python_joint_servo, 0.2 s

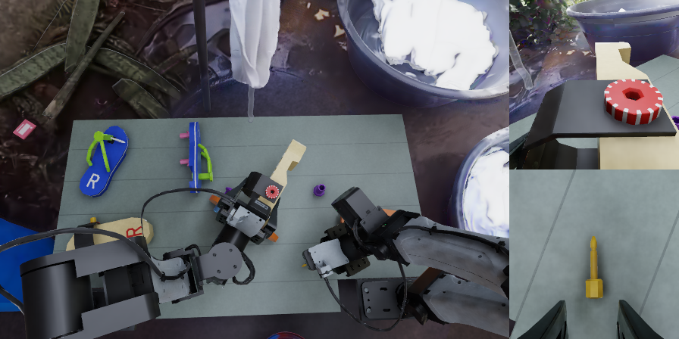R joints 37 83 17 -17 -25 -73, 91 -178 111, -17 40 -90, 93 37 -1, 34. L joints -75 117 31 74 -44 -2, 218 -27 228, 85 -50 -15, -52 -85 -11, 75. Camera 55 3 883, 31 -3 -95, -3 -100 2
right.servo_j([0.652, 1.452, 0.294, -0.301, -0.433, -1.274])
right.gripper.move(0.034)
left.servo_j([-1.307, 2.040, 0.535, 1.294, -0.765, -0.036])
left.gripper.move(0.075)

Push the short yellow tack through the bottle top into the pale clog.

right.servo_j([0.683, 1.504, 0.279, -0.226, -0.411, -1.233])
right.gripper.move(0.033)
left.gripper.move(0.034)
